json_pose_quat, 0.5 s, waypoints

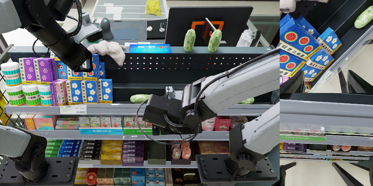R 141 -118 33, 55 -3 -83, 2 -100 4, 98. L 241 156 204, 39 -27 -88, -72 -69 -11, 51. Camera -232 2 566, 69 -2 -72, -2 -100 1
{"right": {"position": [0.141, -0.118, 0.033], "rotation": [0.018, 0.957, 0.014, 0.290], "gripper": 0.098}, "left": {"position": [0.241, 0.156, 0.204], "rotation": [0.046, 0.887, -0.393, 0.239], "gripper": 0.051}}

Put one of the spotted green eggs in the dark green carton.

{"right": {"position": [0.130, -0.073, -0.086], "rotation": [0.001, 0.914, 0.002, 0.405]}, "left": {"position": [0.239, 0.093, 0.157], "rotation": [0.053, 0.811, -0.534, 0.232], "gripper": 0.046}}
